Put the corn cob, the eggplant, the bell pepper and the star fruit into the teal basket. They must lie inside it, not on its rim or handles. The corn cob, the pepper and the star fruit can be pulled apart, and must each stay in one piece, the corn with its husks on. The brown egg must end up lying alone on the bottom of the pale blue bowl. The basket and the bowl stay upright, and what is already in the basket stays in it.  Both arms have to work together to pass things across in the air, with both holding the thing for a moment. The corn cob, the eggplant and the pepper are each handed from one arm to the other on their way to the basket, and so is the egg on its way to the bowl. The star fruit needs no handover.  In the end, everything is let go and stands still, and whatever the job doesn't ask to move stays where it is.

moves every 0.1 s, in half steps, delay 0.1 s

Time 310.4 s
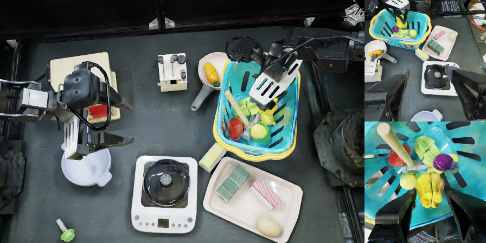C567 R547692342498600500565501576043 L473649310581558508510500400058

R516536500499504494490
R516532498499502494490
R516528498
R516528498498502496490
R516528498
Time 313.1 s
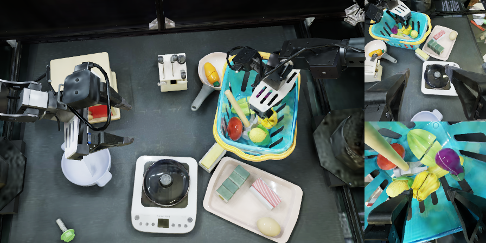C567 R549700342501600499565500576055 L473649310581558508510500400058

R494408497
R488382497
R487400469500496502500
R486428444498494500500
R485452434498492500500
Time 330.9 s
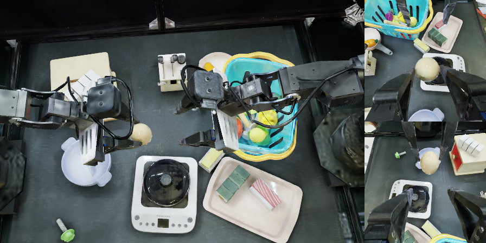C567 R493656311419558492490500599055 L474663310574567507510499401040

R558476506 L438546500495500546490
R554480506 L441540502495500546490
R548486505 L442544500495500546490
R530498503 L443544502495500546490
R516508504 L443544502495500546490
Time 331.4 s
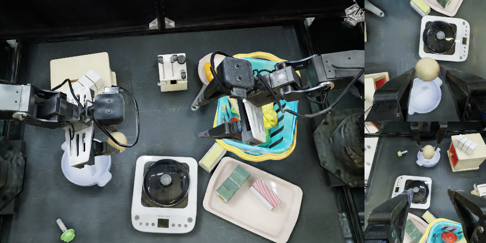C567 R503649311418557492490500599055 L460673310547588504511499401040

R508514503 L443544502495498546490
R506514503 L444546500495498546490
R506516503 L442552500495500548490
R506514503 L444554500495500548490
R504512502 L448560501495500546490
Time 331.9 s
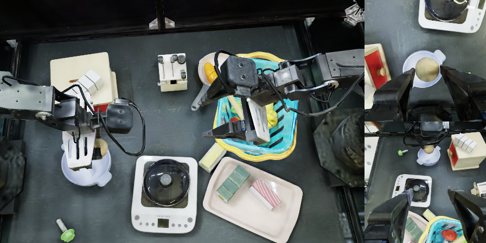C567 R504649311419558492490500600055 L449683310514599501513499401040

R502508502 L448568499495500546490
R502504502 L466546500497500530490
R500504502 L472552501498500522490
L474558499498500518490
L472564499498500520490
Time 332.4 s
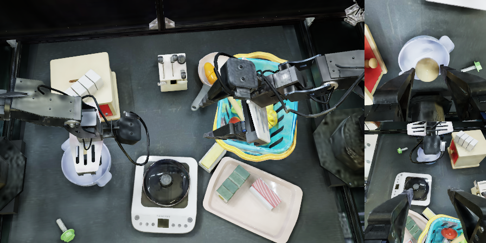C567 R504650311420559492490500599055 L442696310490600499514500401040

L474556499498500516490
L476548500499500512490
L480540500499500508490
L482534500
L484528500
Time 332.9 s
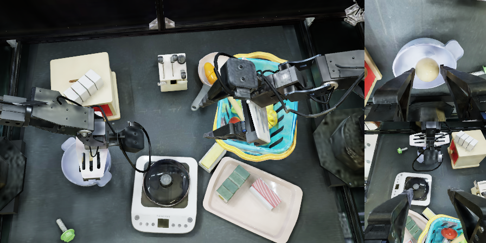C567 R504650311420559492490500599055 L440705309485599498514500401040

L482524500
L482522500
L482522500
L480522502
L482516502
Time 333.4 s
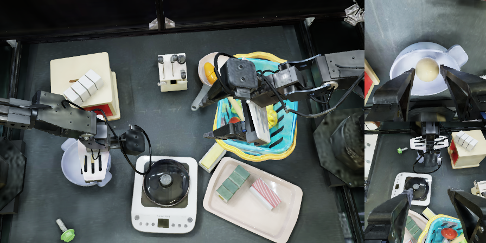C567 R504650311420559492490500599055 L440709309485599498514500401040

L482512502
L482508500
L484506500
L484506500
L484504500
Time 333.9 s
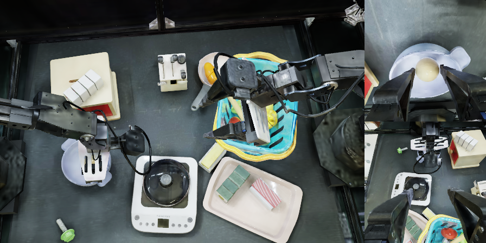C567 R504650311420559492490500599055 L440710309485599498514500401040

L486504501
L490502501
L496500500
hold
hold
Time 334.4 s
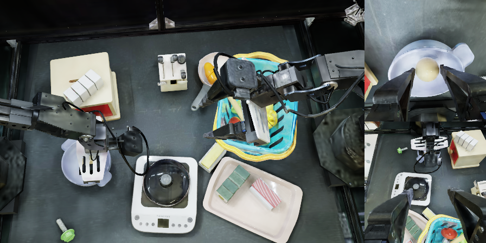C567 R504650311420559492490500599055 L438711309483599498514500401040

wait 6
L500500500500500498514
L500500500500500500510
L500500500500500500507
hold
hold
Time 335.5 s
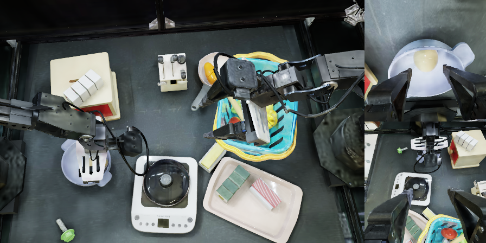C567 R504650311420559492490500599055 L438711309483598498514500401050

hold
L502486500
L506472501
L512440501
L518418502
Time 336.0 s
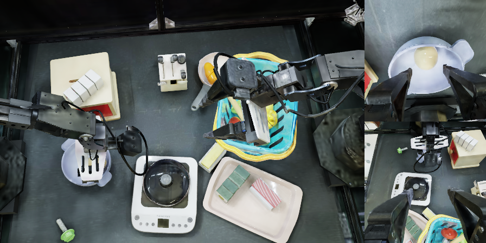C567 R504650311420559492490500599055 L437708309481598498514500401050

L514394501
L506382501
L492390499
L480406496
L486442497
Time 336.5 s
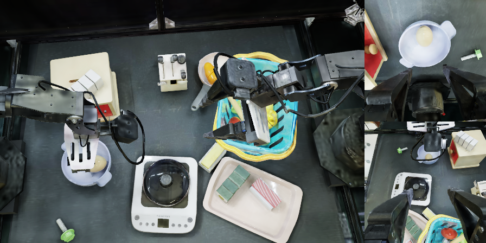C567 R504650311420559492490500599055 L436686310481598498514501401050

L496472498
L504488498
L506492499
L508492499
L508492499
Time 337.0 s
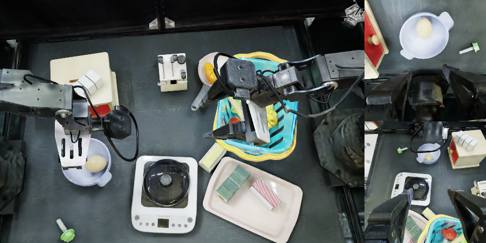C567 R504650311420559492490500599055 L435683310481598498514501401050

L506494499
L502496498
hold
hold
hold
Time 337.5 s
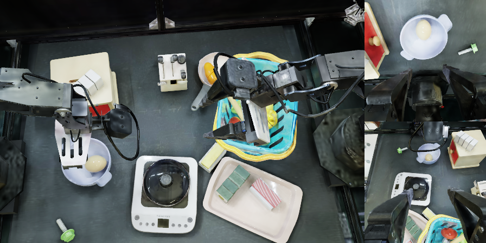C567 R504650311420559492490500599055 L436682310483598498514500401050

hold
hold
hold
hold
hold
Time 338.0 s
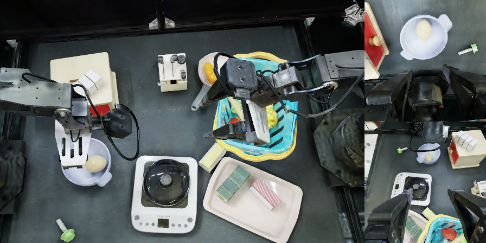C567 R504650311420559492490500599055 L436682310483598498514500401050

hold
hold
hold
hold
hold
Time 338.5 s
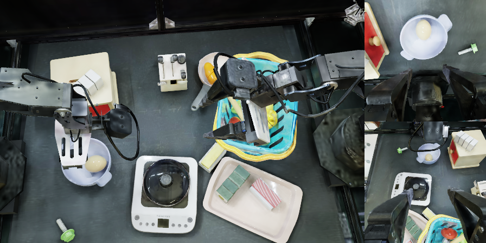C567 R504650311420559492490500599055 L436682310483598498514500401050

done
